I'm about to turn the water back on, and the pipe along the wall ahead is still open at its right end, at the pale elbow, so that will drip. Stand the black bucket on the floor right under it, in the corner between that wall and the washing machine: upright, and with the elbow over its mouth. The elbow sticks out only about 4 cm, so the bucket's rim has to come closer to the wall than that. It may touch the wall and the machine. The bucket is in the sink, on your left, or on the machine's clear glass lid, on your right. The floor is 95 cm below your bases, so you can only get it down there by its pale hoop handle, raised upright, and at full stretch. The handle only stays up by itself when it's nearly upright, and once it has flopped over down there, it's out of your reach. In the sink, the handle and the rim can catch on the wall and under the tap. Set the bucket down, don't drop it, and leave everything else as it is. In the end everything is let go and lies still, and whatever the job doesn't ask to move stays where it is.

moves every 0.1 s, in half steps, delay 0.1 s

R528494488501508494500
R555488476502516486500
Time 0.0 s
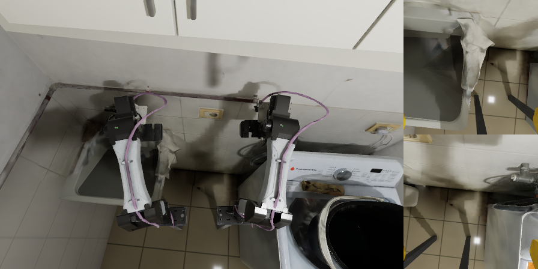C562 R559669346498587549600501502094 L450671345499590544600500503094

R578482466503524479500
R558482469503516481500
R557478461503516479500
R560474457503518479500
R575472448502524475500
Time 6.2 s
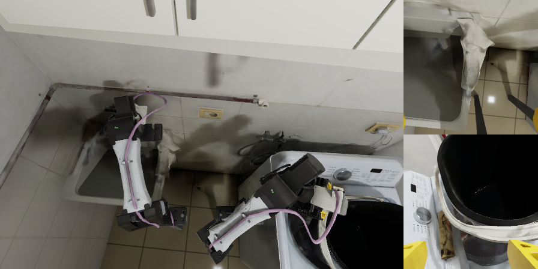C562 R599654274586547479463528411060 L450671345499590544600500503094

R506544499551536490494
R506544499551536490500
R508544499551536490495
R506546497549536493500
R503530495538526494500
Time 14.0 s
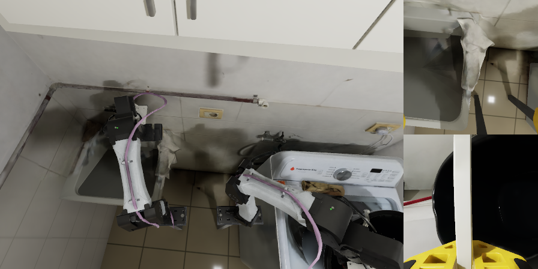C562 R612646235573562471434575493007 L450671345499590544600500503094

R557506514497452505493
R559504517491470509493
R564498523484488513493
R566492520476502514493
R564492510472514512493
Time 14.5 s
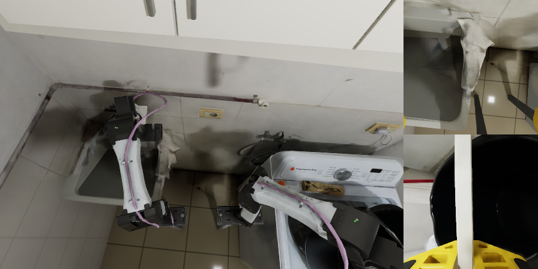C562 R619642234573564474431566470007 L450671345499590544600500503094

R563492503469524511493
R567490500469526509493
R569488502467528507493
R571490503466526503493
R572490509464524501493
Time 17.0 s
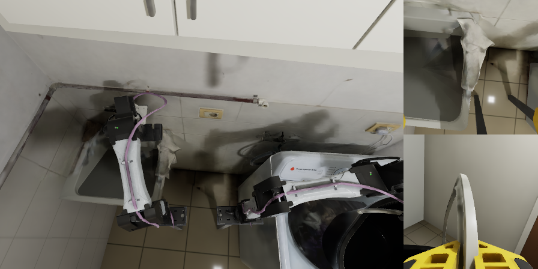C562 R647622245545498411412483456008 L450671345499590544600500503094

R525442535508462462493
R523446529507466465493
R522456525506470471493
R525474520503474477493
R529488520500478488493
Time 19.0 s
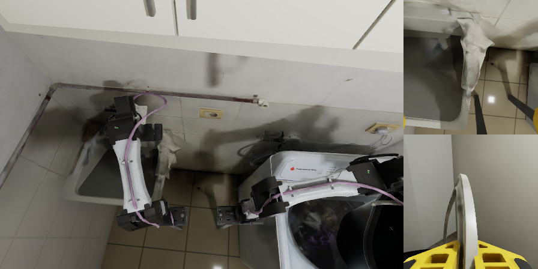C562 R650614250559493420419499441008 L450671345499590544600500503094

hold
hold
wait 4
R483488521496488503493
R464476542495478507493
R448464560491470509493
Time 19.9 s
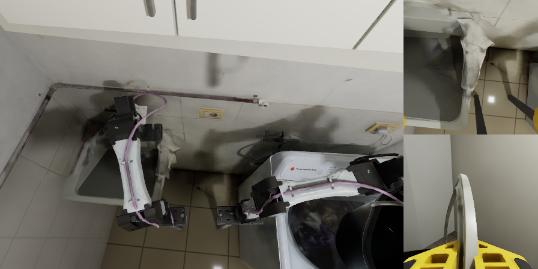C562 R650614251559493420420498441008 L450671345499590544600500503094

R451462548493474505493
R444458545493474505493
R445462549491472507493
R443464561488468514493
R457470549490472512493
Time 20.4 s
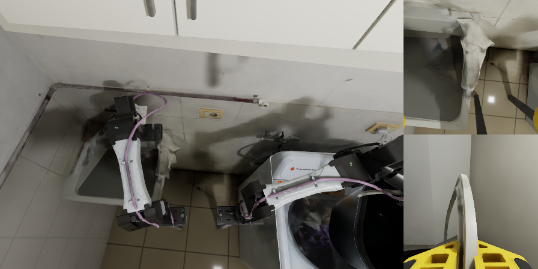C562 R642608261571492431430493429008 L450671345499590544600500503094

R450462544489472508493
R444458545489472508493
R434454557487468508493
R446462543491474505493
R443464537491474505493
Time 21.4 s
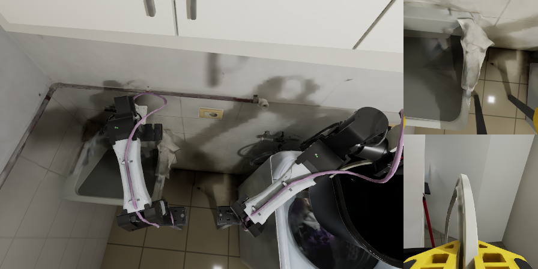C562 R625596284592491463462483409008 L450671345499590544600500503094

R430472545487472506493
R446480528488478504493
R445482523488482504493
R443482525486482504493
R434476542486474504493
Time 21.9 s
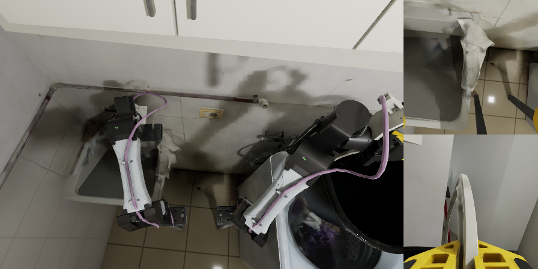C562 R614590293597490479478480405008 L450671345499590544600500503094

R451482526488480502493
R453486521486482502493
R450486530484478502493
R445484539486472502493
R443484539488466500493
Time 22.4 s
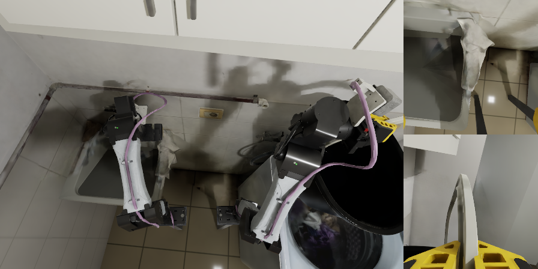C562 R603586303599489499497477403008 L450671345499590544600500503094

R443488539488462500493
R438494548484456500493
R438496548484452500493
R440500547484452498493
R439508554479452497493
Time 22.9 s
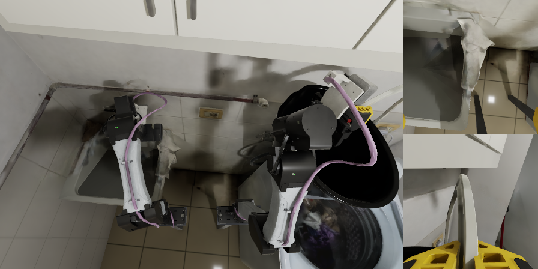C562 R590582311595490528525479406008 L450671345499590544600500503094

R437516564475450496493
R435518566475448494493
R437520562477446495493
R430528573477444495493
R423538582477440495493
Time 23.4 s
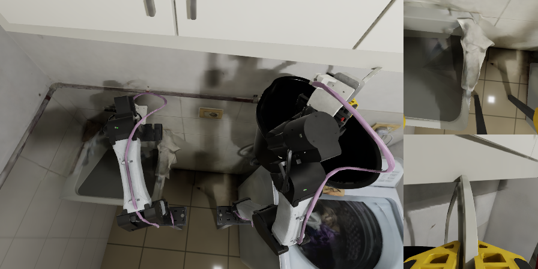C562 R580580315584491554551480417008 L450671345499590544600500503094

R411546594477430495493
R407556595478428501493
R411564582479432507493
R421568567482438513493
R428570557480444513493
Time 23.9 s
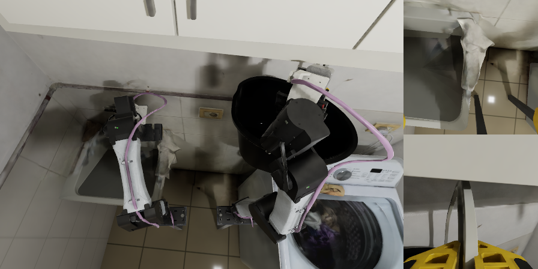C562 R567584329560496580577477440008 L450671345499590544600500503094

R443560539484454515493
R463542520490470512493
R472534512491476509493
R479528509493480509493
R483526509493484507493
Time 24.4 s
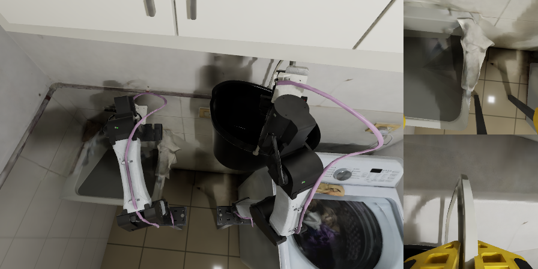C562 R558592336539505592591480463008 L450671345499590544600500503094

R483526507493486507493
R483524507493486507493
R485522506493486507493
R486522504495488509493
R486520504495488507493
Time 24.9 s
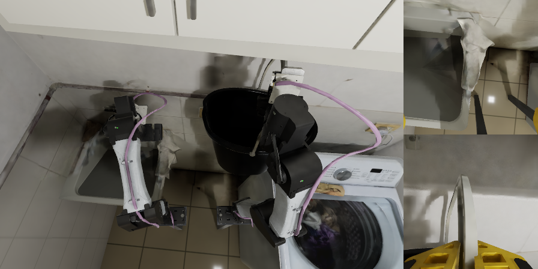C562 R555595338531509595594483471008 L450671345499590544600500503094

R490516501497492507493
R496506499499496504493
R499504496
R501502496
R501502496
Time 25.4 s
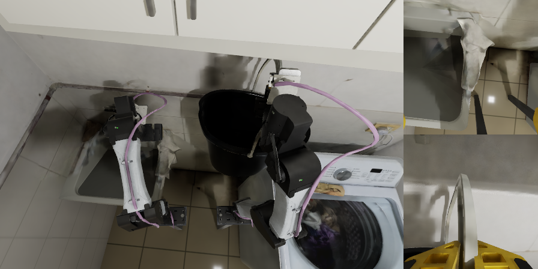C562 R554597339527512596596484475008 L449671345499590544600500503094

R503502495
R501502496
R501502496
R501500496
R501498496
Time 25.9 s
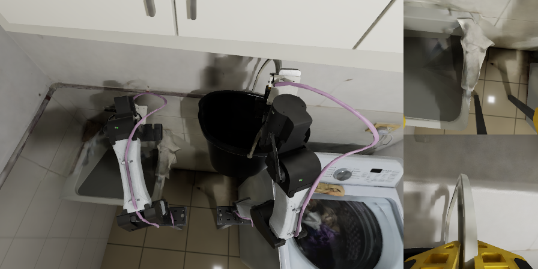C562 R554598339527512596596485475008 L449671345499590544600500503094

R501498496
hold
hold
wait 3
R487526510494492501493
R472552518488484502493
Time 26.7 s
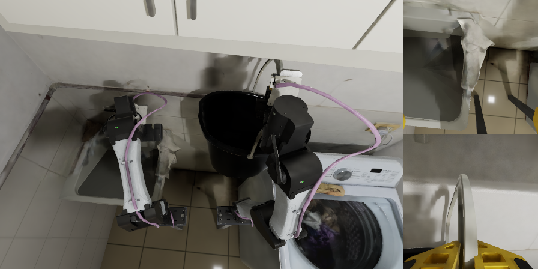C562 R554598338527512595596485475008 L449671345499590544600500503094

R458572527482476503493
R459552524488478504493
R454546527492476503493
R450546528495474505493
R444556529493470505493
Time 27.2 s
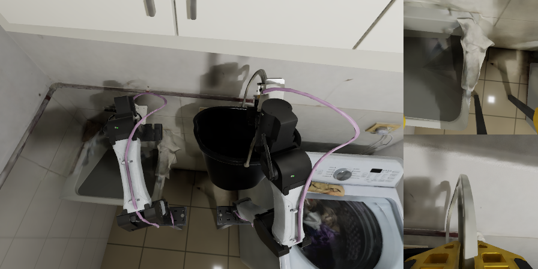C562 R549612341518525595597482486008 L449671345499590544600500503094

R451542522495474505493
R447544522496472503493
R445548523498470502493
R439558523498468502493
R448542518500472500493
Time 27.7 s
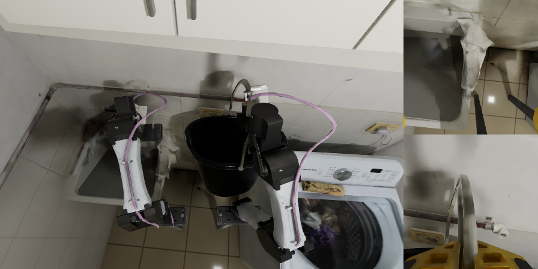C562 R542625345505531595599483500008 L449671345499590544600500503094

R444542519502470500493
R442544519504468499493
R436556520502466498493
R446540514502470498493
R444540515502470498493
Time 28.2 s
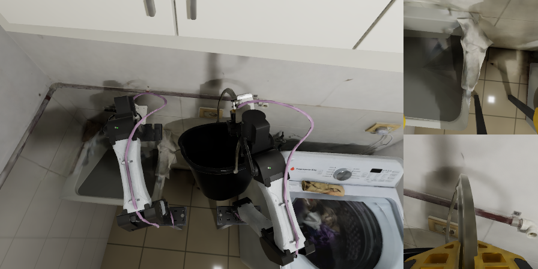C562 R534638348492535593598484514007 L449671345499590544600500503094

R442544515502470498493
R437556514502466498493
R447544510502472498493
R447546508497472496493
R442548507497472496493
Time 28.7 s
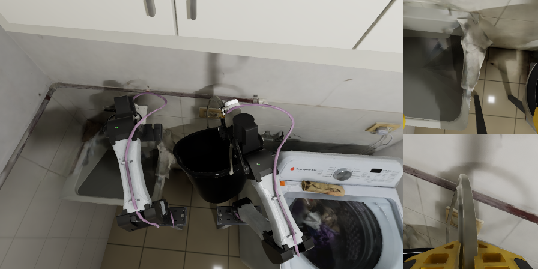C562 R526650351480538590595485527007 L449671345499590544600500503094

R438560507493470497493
R448552504493476497493
R450556502489478496493
R446564502485478494493
R440580503480478491493
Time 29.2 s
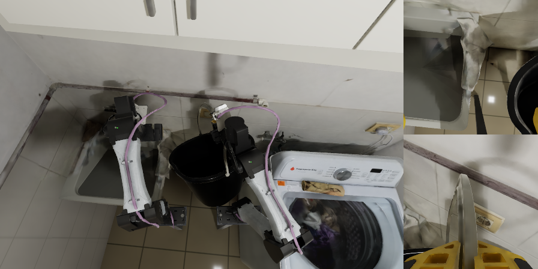C562 R518660352471542586591485538007 L449671345499590544600500503094

R451572499481480493493
R453576497478482491493
R455578495478482491493
R446588494474482490493
R456580492476484491493
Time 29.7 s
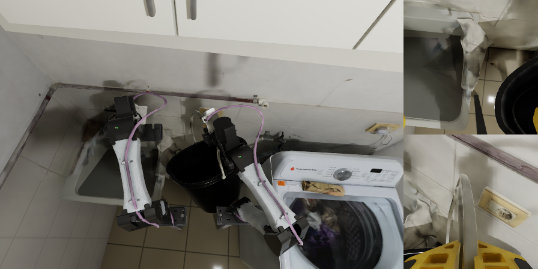C562 R510672353466551579587486547007 L449671345499590544600500503094

R460586488472484490493
R463590485472482488493
R457606482466478487493
R466594479468480487493
R477602471465476483493
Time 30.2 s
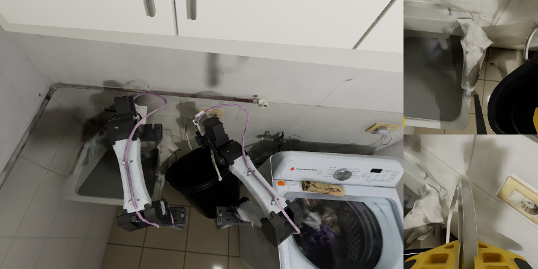C562 R503684354464560571583487554007 L449671345499590544600500503094

R486610462461470480493
R490610459460470478493
R498628450455464470493
R509640440449460467493
R519632436451464467493
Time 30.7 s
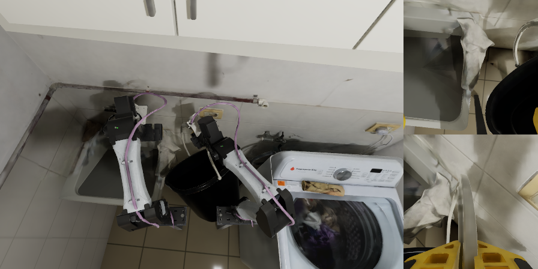C562 R498692356458565563577488563007 L449671345499590544600500503094

R529652425443462458493
R530636419446468462493
R532628414446476466493
R535616410445482470493
R537612407443486472493
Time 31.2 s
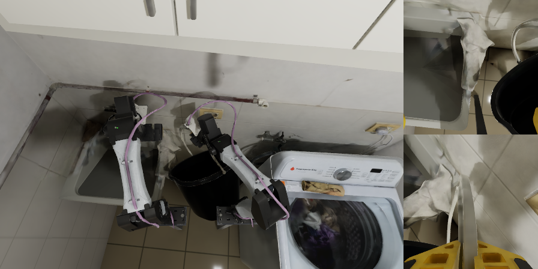C562 R496697359456568558567482572007 L449671345499590544600500503094

R537612407443488472493
R539612409443490472493
R539608409445492472493
R548632402436486463493
R548628404436490465493
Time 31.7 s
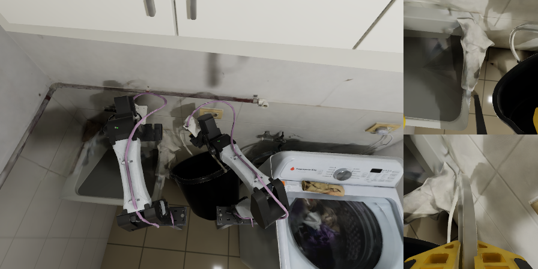C562 R495699359454569556562480576008 L449671345499590544600500503094

R550620403436494467493
R550600401439500473493
R544582406444504478493
R542592415445496474493
R539604421445488470493
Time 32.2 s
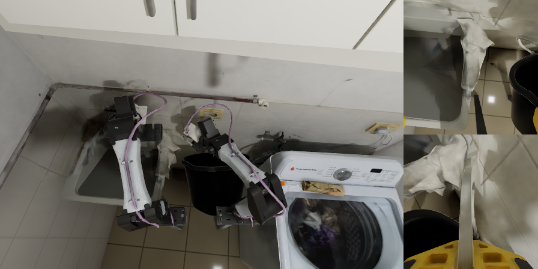C562 R499710353460580544555483582008 L449671345499590544600500503094

R533586434456488474493
R531582441461482471493
R530574447467478471493
R531568451469480470493
R539580452468480464493
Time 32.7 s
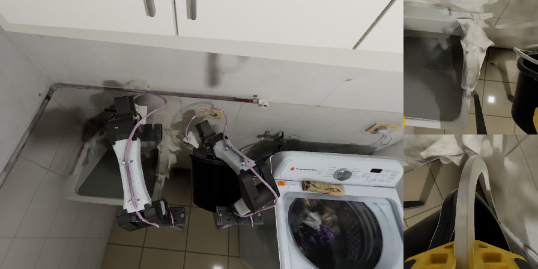C562 R500726349466591526546492589008 L449671345499590544600500503094

R545586453467480458493
R551592452467480454493
R560598455467484452493
R566596456468486450493
R571602451466486449493
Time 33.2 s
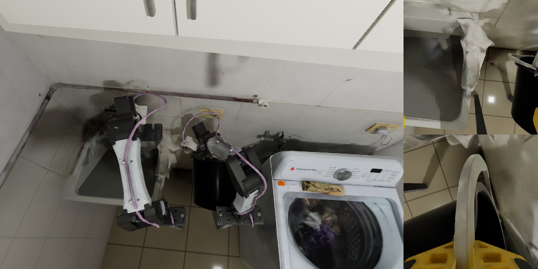C562 R500740350473595516539496592008 L449671345499590544600500503094

R574588444466486449493
R577580436466486449493
R580572429464486451493
R582570425462486451493
R583566421460488451493
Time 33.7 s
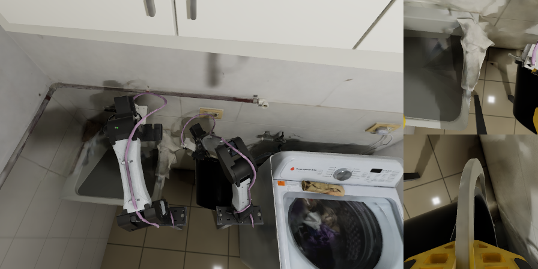C562 R501752354481597514537494593008 L449671345499590544600500503094

R582558417461488453493
R582550415461488453493
R584546412461488453493
R584546410461488453493
R584546410459488454493
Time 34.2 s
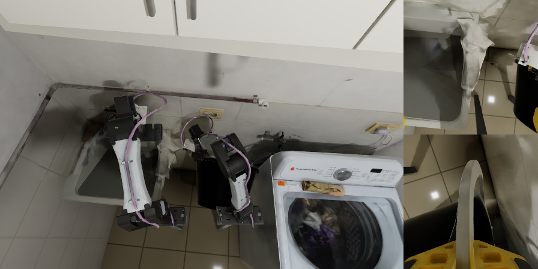C562 R501758356485598512537494593008 L449671345499590544600500503094

R585544408459488454493
R583540407459488456493
R583532405459488458493
R583528405459488458493
R583528405461488457493
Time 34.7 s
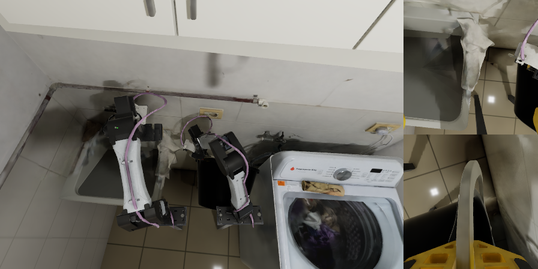C562 R502761356487598512537494593008 L449671345499590544600500503094

R583526405461488457493
R582526403459488458493
R582526403461488459493
R582526403460488460493
R582526403460488460493
R581524405461488459493
R580526403460488460493
R580526403460488460493
R582526403460488460493
R582526403460488460493
R500500500500500500493
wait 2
R510496497497498494493
R515498492494498489493
R515498492494496489493
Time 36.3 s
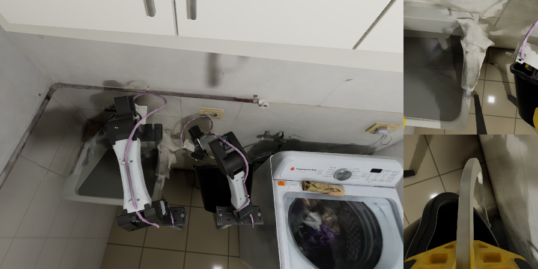C562 R500761357484598513538494592008 L449671345499590544600500503094

R513498492495496491493
R511498492497496492493
R509500493497498494493
R507500495
R504500497
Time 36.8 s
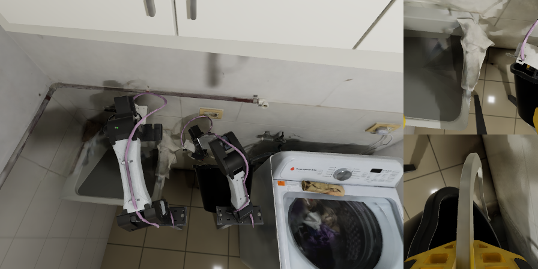C562 R502761356486598511537494593008 L449671345499590544600500503094

hold
hold
hold
hold
R483492509510512497493
R464486518521524493493
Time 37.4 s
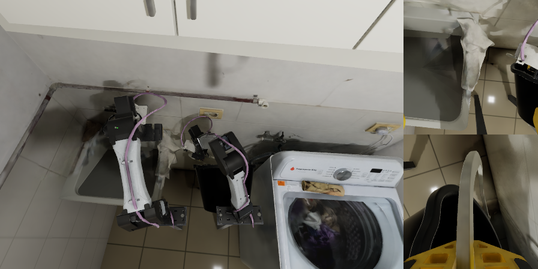C562 R502761356488599511537494593008 L449671345499590544600500503094

R451478524529534494493
R440472531538544496493
R441462537543550504493
R440450545550552511493
R447434538554548520493
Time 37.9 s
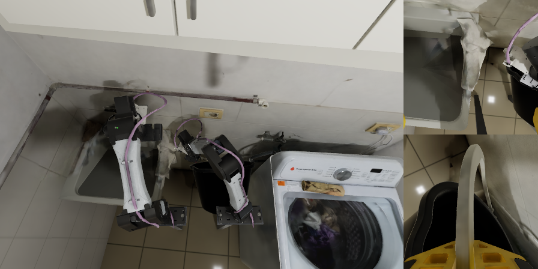C562 R495760355500597524549479585008 L449671345499590544600500503094

R458418529554542524493
R480400513554530534493 L522512501491490493495
R494388503551522543493 L543526502481478485495
R494404511544514538493 L540526500482478487500
R494406511541506542493 L540530498478472485493
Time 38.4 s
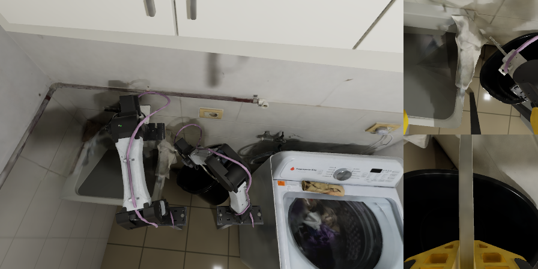C562 R494751350497591542565470570008 L454673346501591540600496505090

R495410505537498547493 L542530496475466484493
R496420501531494544493 L538526496480470485500
R496412499530488550493 L542528498477466483493
R492404503531482556493 L546526495475462482494
R483408511532482554493 L542522494478470485500
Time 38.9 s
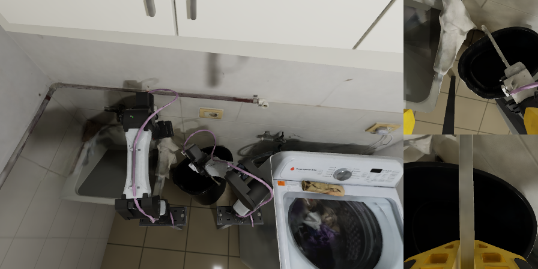C562 R502744342484587548570475567008 L462679346505596528597488521079

R481400511535476555493 L544526495475468484494
R481396509535472559493 L552528494475464482494
R478404513534476553493 L546520495479470483500
R481396507537472557493 L552524494475468482493
R484392500537466559493 L556528494473464480493
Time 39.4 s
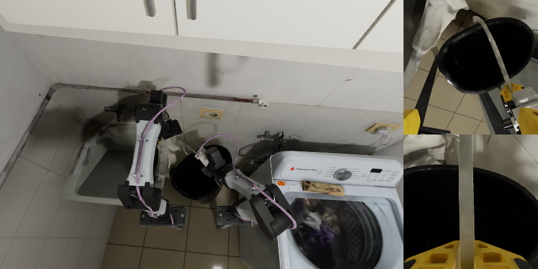C562 R511737336465580549570487570008 L471685347510598517590484540071

R478402503534468553493 L547522493477472483500
R482394499537464555493 L554526494475470480494
R483390493539458557493 L558528493472466478494
R481398495536462553493 L549524493475472482500
R479394495542462550493 L550528494475474482493
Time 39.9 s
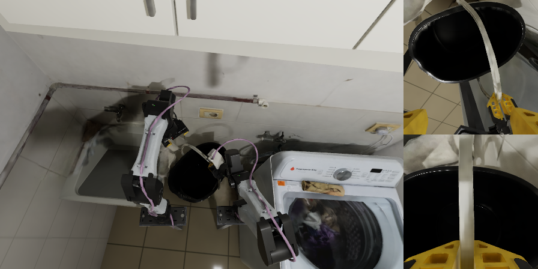C562 R519730331447569549568500573008 L480690347519598507580481557060

R475396494542458548493 L546526495475474484493
R481396493542460550493 L547528493475476484500
R478400499545464542493 L539526492478480487500
R472400502546464539493 L535524491480482489494
R473398506548468537493 L531520491482484491494
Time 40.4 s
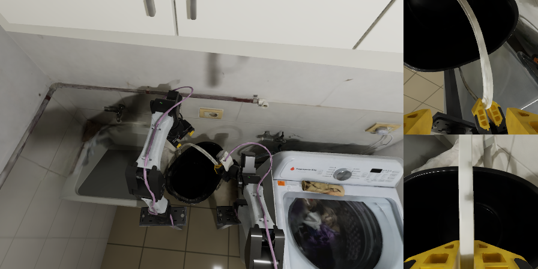C562 R523725328434558547563510577008 L487694348527596500570481569053

R475398512548470537493 L529520492482486491500
R476398514548472535493 L527520492482486491500
R476398514548472535493 L525520490483488493500
R478398513548472535493 L525520490483488493500
R480398513548474533493 L525520490483490493500
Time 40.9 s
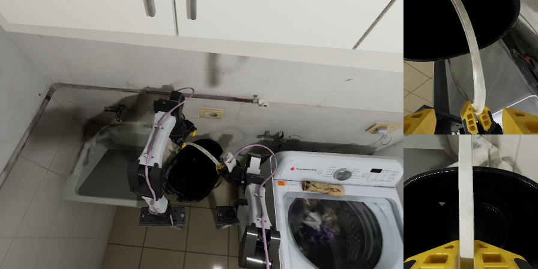C562 R524722327428550548561512579008 L491696348532595497563481576049

R478398513547474531493 L521518489483492493500
R474400514547474529493 L516514487485494496500
R472402516547474527493 L512512488488496498500
R472404516546474525493 L508510487490498498500
R472406516544474526493 L506510487490500500500
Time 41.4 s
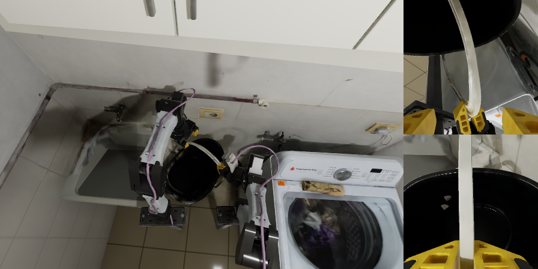C562 R525721327426547548560513579008 L493697349534594496559481579049

R472406516544476526493 L506510487490500500500
R474412514542476524493 L506510487490500500500
R475424510538478523493 L504510487490500500500
R479436505531480520493 L502506488492500499500
R480448501527482516493 L500504490
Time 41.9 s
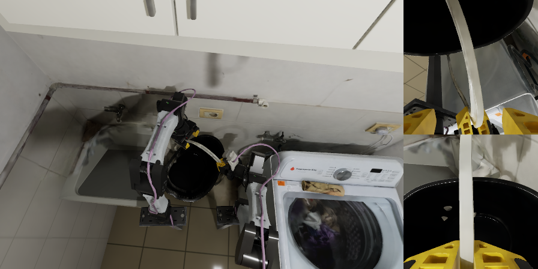C562 R524715329422539549556508582008 L494698348535593494559483579049

R484460498520486515493 L499500494
R485468496516488512493
R489480496510490511493
R491490493503494508493
R495498495499496504493
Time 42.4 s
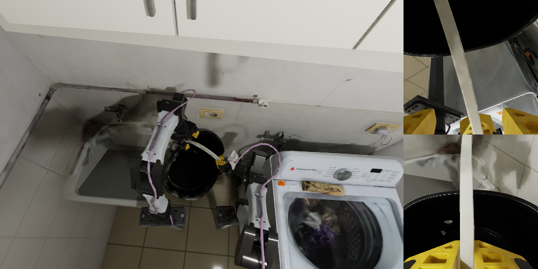C562 R522709330418529549551501586008 L494698347535593492559485580049

R497504494
R497508496494500501493
R499508496494500501493
R500508498494500501493
R500508498494502501493
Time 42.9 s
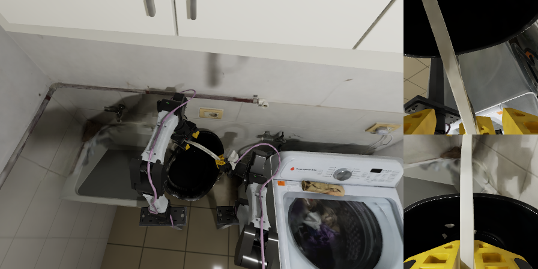C562 R522708329416527548550501587008 L494698347535593492559485580049

R500508498
R500506498
R502506498
R502506498
R502506498
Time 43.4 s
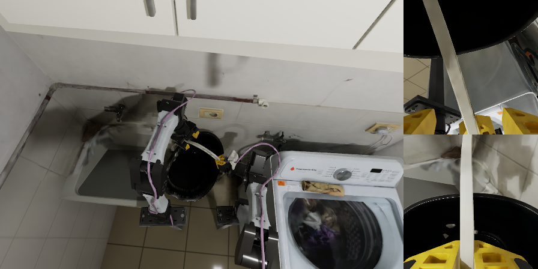C562 R521709329416527547550503587008 L494698347535593492559485580049

R500506498
R500506498
R500506500
R502506502
R502504502
